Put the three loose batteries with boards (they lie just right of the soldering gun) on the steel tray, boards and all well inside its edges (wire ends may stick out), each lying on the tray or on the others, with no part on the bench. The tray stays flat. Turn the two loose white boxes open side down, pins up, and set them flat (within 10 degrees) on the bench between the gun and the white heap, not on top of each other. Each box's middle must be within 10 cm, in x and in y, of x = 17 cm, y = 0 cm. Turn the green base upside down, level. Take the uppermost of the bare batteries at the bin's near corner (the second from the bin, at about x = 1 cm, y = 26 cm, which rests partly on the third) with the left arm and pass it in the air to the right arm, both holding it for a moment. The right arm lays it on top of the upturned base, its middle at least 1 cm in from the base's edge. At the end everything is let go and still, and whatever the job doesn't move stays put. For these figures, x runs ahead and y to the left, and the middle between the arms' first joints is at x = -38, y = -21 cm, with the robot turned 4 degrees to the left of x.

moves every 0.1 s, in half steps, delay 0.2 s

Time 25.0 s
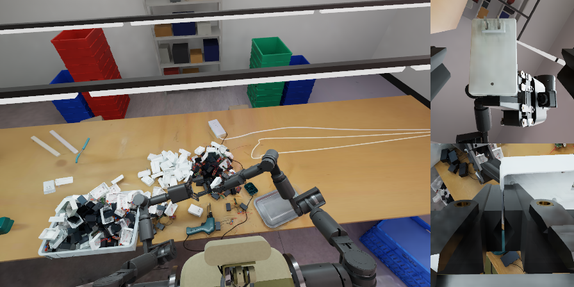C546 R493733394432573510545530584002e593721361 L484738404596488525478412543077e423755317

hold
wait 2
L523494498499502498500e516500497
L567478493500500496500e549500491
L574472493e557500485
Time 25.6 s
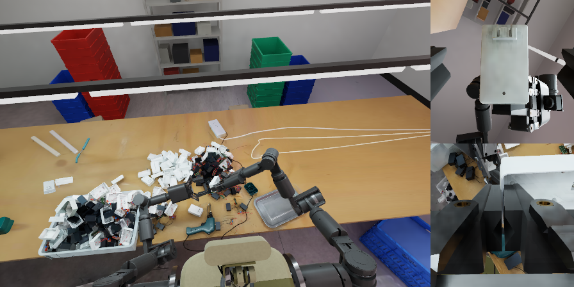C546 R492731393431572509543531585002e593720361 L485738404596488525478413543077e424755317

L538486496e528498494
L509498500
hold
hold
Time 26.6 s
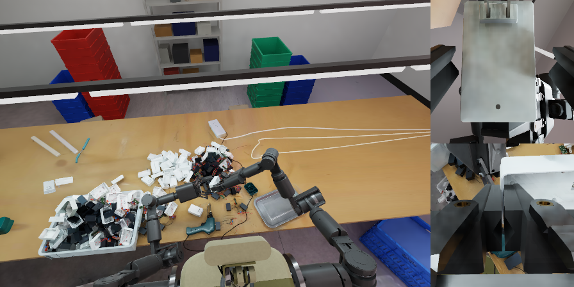C546 R492731394430571509543531585002e593720361 L495734403596486525476413542049e431755315

L500500500500500500460
L498500501500500500460
hold
hold
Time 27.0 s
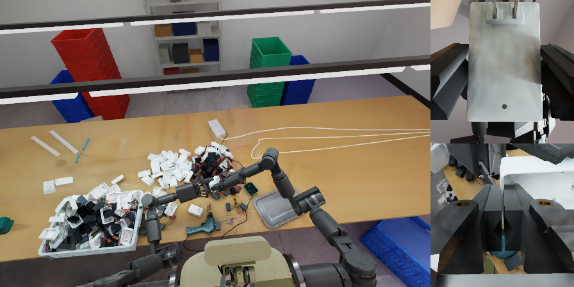C546 R492731394430571509543531585002e593720361 L495734403596486525476413543050e431755315

hold
hold
R500500500500500500524
R500500500500500500524
R500500500500500500521
R501500502500500500505
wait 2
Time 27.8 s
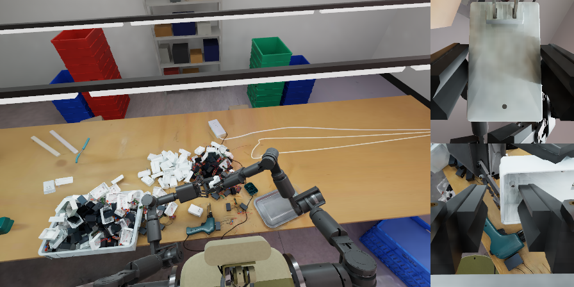C546 R492731394430571509543531585025e593720361 L495734403596486525476413543050e431755315

hold
R511488499
R521478497
R536462497500500500524
R548452494500500500524
R540458495500500500532
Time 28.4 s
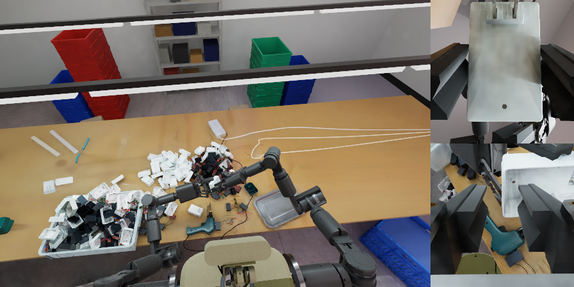C546 R495728393431572508542531585028e594719362 L495734403596486525476413543050e431755315

R528470498500500500518
R513486499500500500511
hold
hold
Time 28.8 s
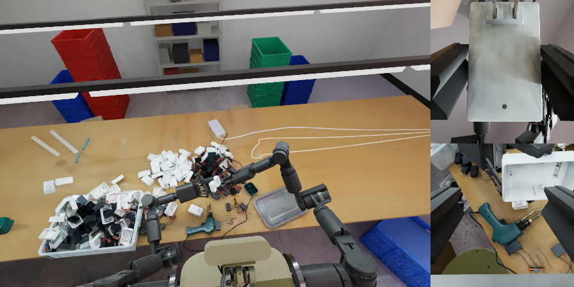C546 R502720392431571508542531585062e597715364 L495734403596486525476413543050e431755315

hold
L503508501503500505490e495500503
L506528504511502519490e482498508
L509558511523502536490e466496518
L504586518533502553490e451494523
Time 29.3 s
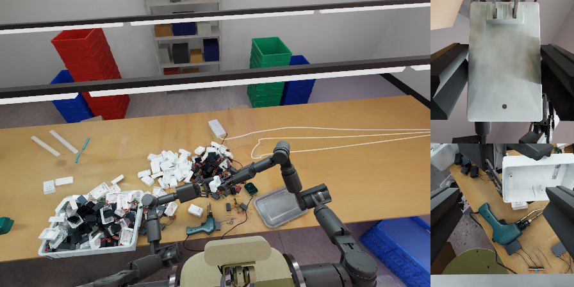C546 R503720392431571508542531585062e598715364 L496735404596488525479411541050e429755316

L491608524542506567490e437490527
L470626531550510576490e431484532
L446634536555516582490e426478530
L420634541558522588490e421474530
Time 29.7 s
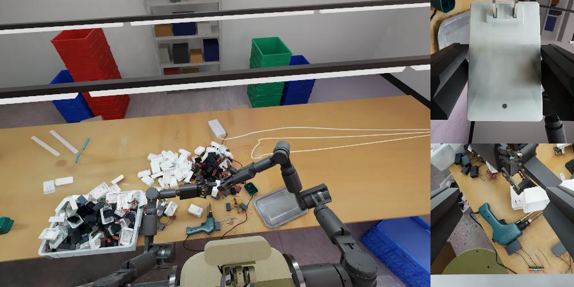C546 R503720392431571508542531585062e598715364 L494759409593529523528404508050e417752321

L396624548557526586490e426470525
L385610546556530584490e430470521
L378588545549532579490e435470517
L380568542542532571490e443468515
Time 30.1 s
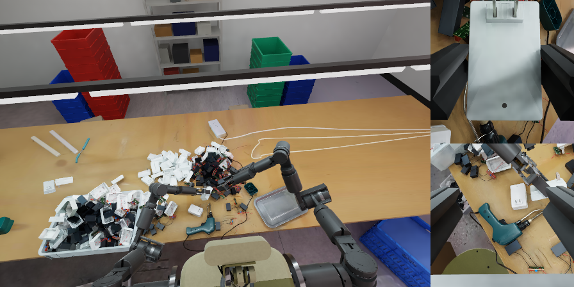C546 R503720392431571508542531585062e598715364 L477784417569566529572439467050e403747327

L400548535534530559490e454472510
L421532525523524545490e466478507
L457514516512512525490e482488504
L483504506504504509490e492496502
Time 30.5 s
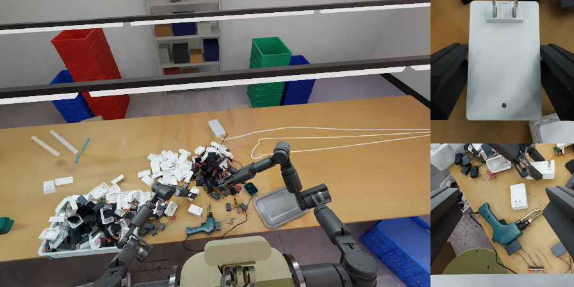C546 R503720392431571508542531585062e598715364 L454797425539584538578492438050e392741330

L496502502
hold
hold
hold
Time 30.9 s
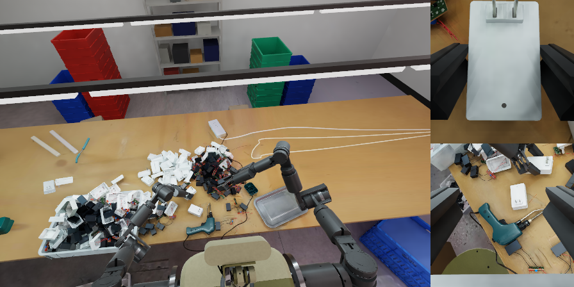C546 R503720392431571508542531585062e598715364 L450799426534585540576500435050e390740330

hold
L500512500
L500524500
L500526500
L499520498502498499490
L500514500
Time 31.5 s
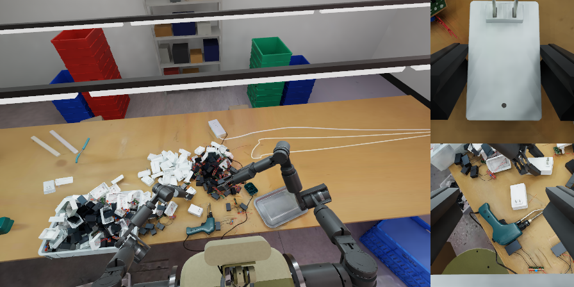C546 R503720392431571508542531585062e598715364 L449801427534585540576500435050e390740330

L500514500
L500508500500500500524
L500502500500500500524
L500500500500500500522
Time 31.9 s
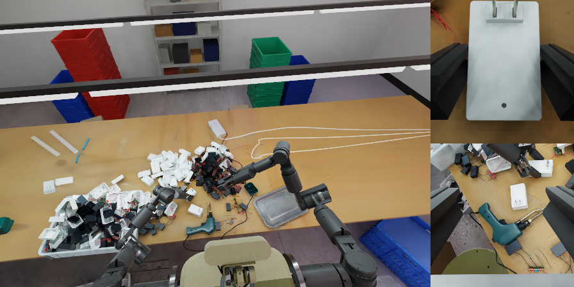C546 R503720392431571508542531585062e598715364 L449804427534584541576501436050e390742328

L500500500500500500508
hold
hold
hold
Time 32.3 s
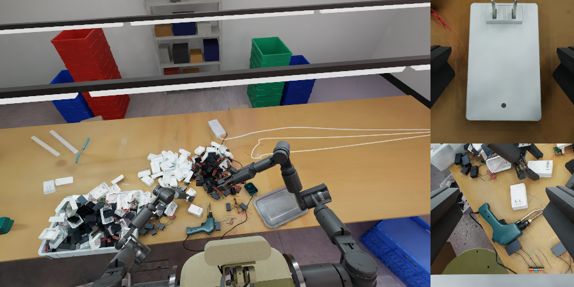C546 R503720392431571508542531585062e598715364 L449804427534584541576501436072e390742328

L494482492
L486464484
L485440483
L486418484
L489430490500500500506
L492450493500500500506
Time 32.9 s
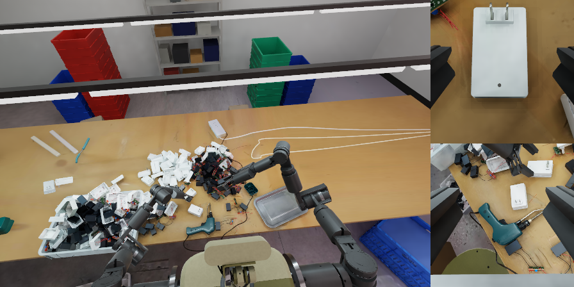C546 R503720392431571508542531585062e598715364 L448795423534585541576501435072e387741328

L497474497500500500506
L500494500
hold
hold
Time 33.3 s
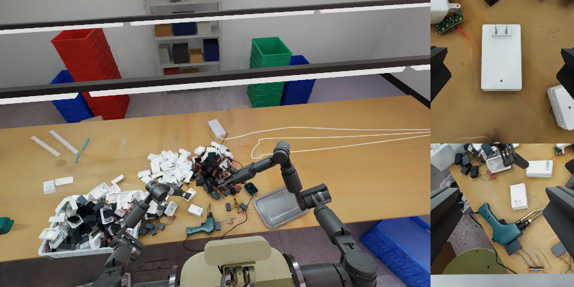C546 R503720392431571508542531585062e598715364 L446786422534584541576501435076e385737329

R501506506497504499500e499502498
R506522522489516496500e495506498
R509542540481530493500e489510496
R518566553473542490500e485514491
R527586558465552485500e480518489
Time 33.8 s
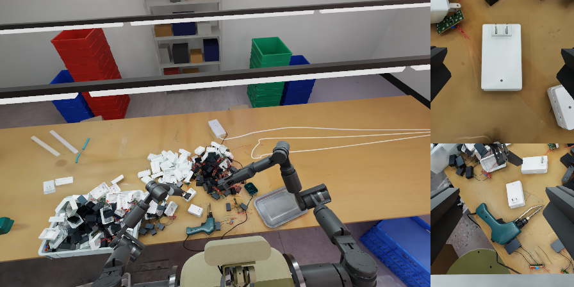C546 R504724397434574511553536576062e596716364 L446786422534584541576501435076e385737329

R536604558459560483500e475518489
R547618553460566479500e475522485
R559630541460570475500e473522484
R570634527461572472500e473522484
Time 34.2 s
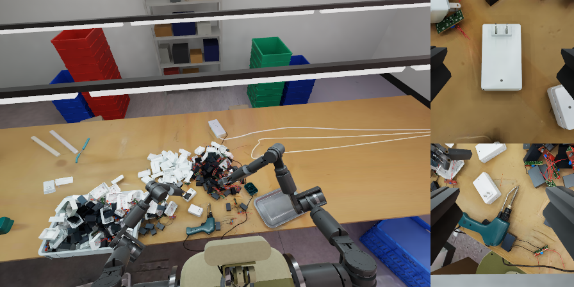C546 R512746409450586514584544531062e592720361 L446786422534584541576501435076e385737329

R576630511464570470500e475522483
R578622497471566469500e475520483
R575608485475558470500e476518482
R570590479480550470500e478512486
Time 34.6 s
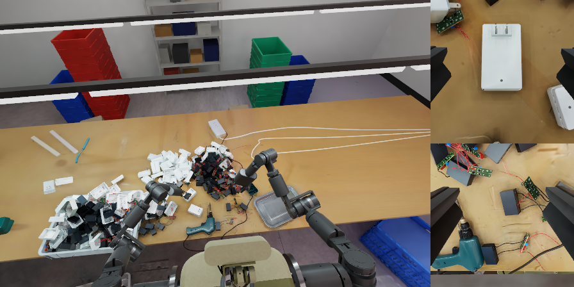C546 R528774413477597509593524472062e586724358 L446786422534584541576501435076e385737329

R560572477484540474500e482510489
R544550482491530480500e487508491
R525528486495516489500e493506494
R509510496498504496500e497502497
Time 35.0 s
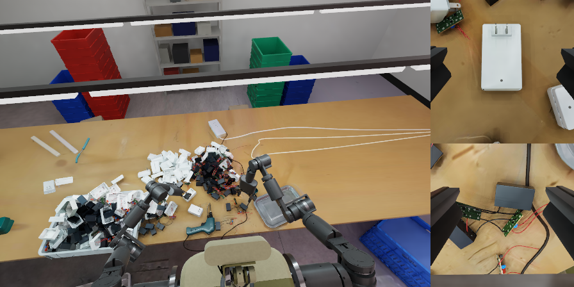C546 R540789409496600501582504443062e583726356 L446786422534584541576501435076e385737329

hold
hold
hold
hold
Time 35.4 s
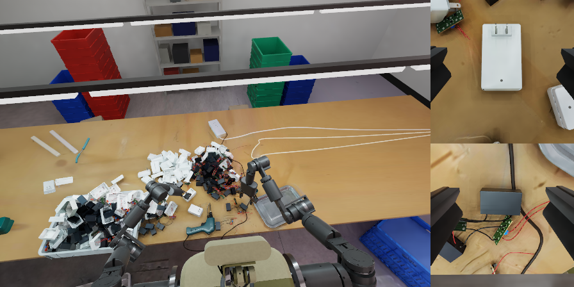C546 R542792408500600500580500440062e582729354 L446786422534584541576501435076e385737329

R497530497500504500500e498512492
R489588490500508500500e496534478
R489598485500508500500e495538474
R495550489e496520486
R499510498
hold
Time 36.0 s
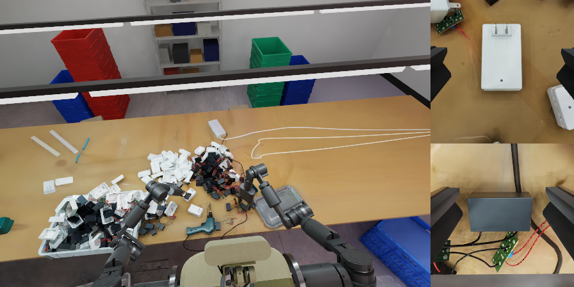C546 R540807405500600499577500436062e582733351 L446786422534584541576501435076e385737329

hold
hold
hold
R500500500500500500460
R500500500500500500460
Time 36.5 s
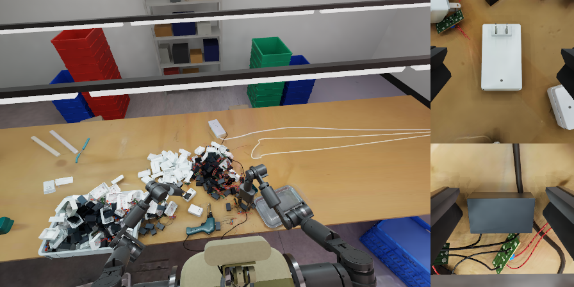C546 R540807406499600500577500436062e582733351 L446786422534584541576501435076e385737329

R500500500500500500460
R500500500500500500460
R500500500500500500460
R500500500500500500460
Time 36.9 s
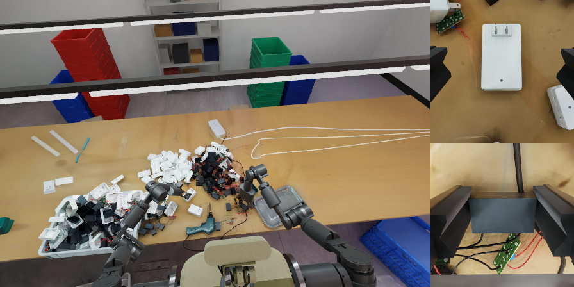C546 R540807406499600500577500436046e582733351 L446786422534584541576501435076e385737329

R500482500
R500466500
R498440501
R500422500
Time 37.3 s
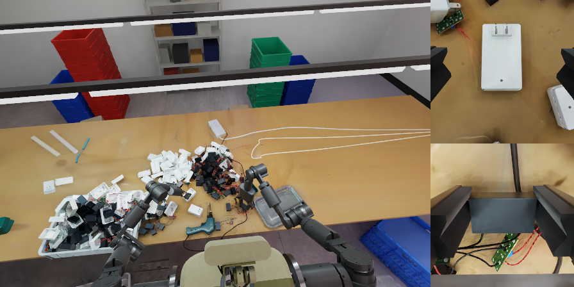C546 R541805406500600500577500436046e581732351 L446786422534584541576501435076e385737329

R499414503
R498416501
R498436501
R500456500e506470517
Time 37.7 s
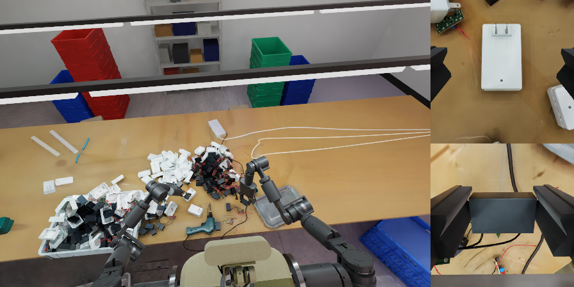C546 R541789406500600500577500436046e581727354 L446786422534584541576501435076e385737329

R500478500e508482512
R501494502
hold
hold
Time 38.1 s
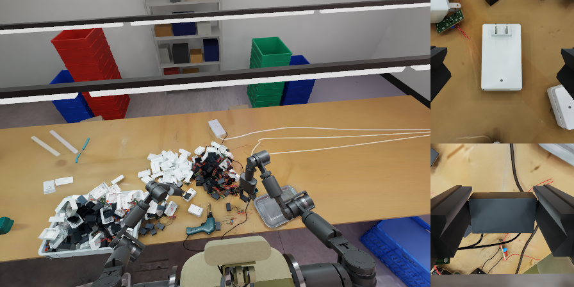C546 R539780406499600500577501436046e581722357 L446786422534584541576501435076e385737329

hold
R518508505498502501490e510506502
R566526514494504505490e540528501
R630548524491508509490e581554498
R692562526493514510490e612570490
R737562517498516505490e631576475
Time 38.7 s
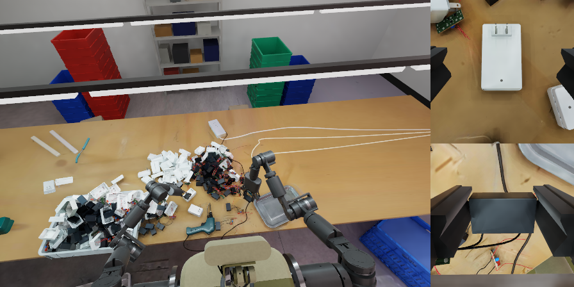C546 R549784408497600497576501435046e588726357 L446786422534584541576501435076e385737329

R763552502503518497490e638566465
R756538483504516489490e628552459
R712518477506512489490e603532461
R632506481503506492490e563518473
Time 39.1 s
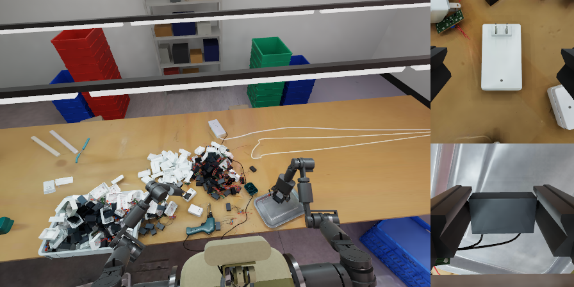C546 R600795411495600497569502427046e613740352 L446786422534584541576501435076e385737329

R551502492e524504491
R510500498
hold
hold
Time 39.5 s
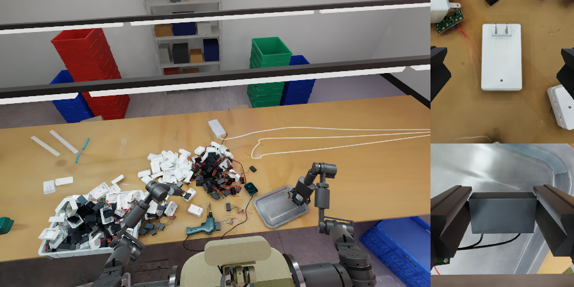C546 R623797408500600500566500425047e626744347 L446786422534584541576501435076e385737329

hold
R498512501
R498524501
R500528500
R500528500
R498528501
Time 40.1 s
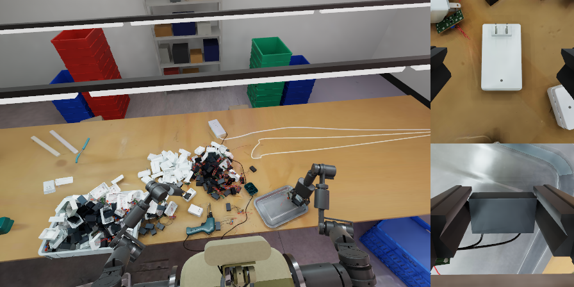C546 R623800408500600500566500425047e625745346 L446786422534584541576501435076e385737329

R500516500
R500510500
R500510500
R500506500500502500516
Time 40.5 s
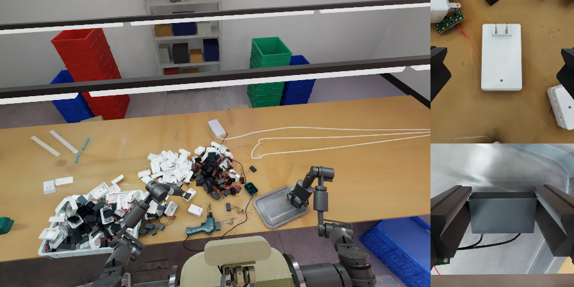C546 R623804408500600500566500425047e625747345 L446786422534584541576501435076e385737329

R500502500500502500516
R500500500500500500515
R500500500500500500507
hold
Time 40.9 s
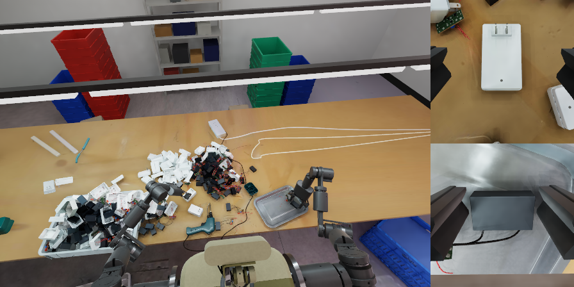C546 R623805408500600500566500425057e625747345 L446786422534584541576501435076e385737329

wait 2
R500486500
R500470500
R500446500
R500428500
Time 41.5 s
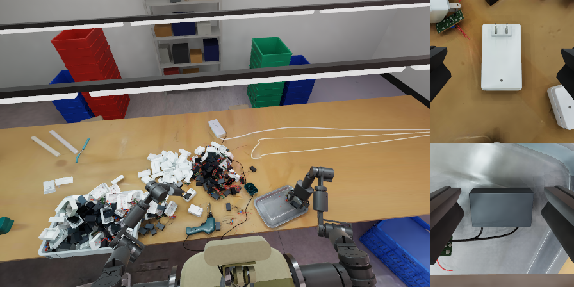C546 R622804408499600499566500425061e625746345 L446786422534584541576501435076e385737329

R500424500
R500424500
R501442502
R501462502
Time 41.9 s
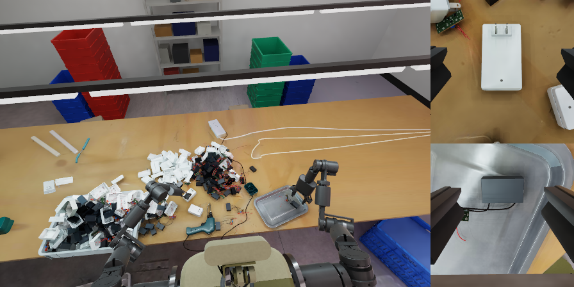C546 R622789408499600499566500425061e626741350 L446786422534584541576501435076e385737329

R500482500
R500496500
hold
hold
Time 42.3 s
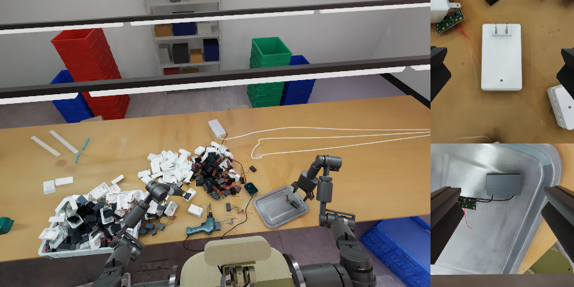C546 R622782408499600500566501425061e626737353 L446786422534584541576501435076e385737329

R491502504500502500500e492502502
R464512512502510504500e470506503
R426524521502518508500e444512502
R391534526501524511500e418512503
R358536526500528515500e396510499
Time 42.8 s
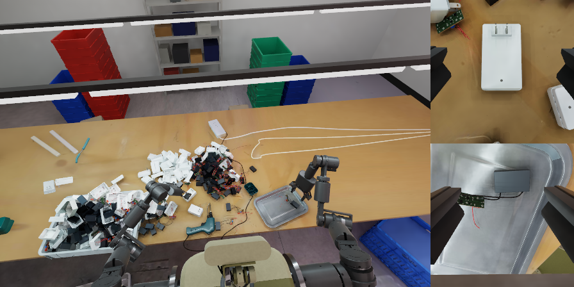C546 R617784410498600501561502421061e621738353 L446786422534584541576501435076e385737329

R334536521499532516500e378506494
R313534511497534517500e368496486
R301528499494534516500e362488478
R300518486491532515500e368476471
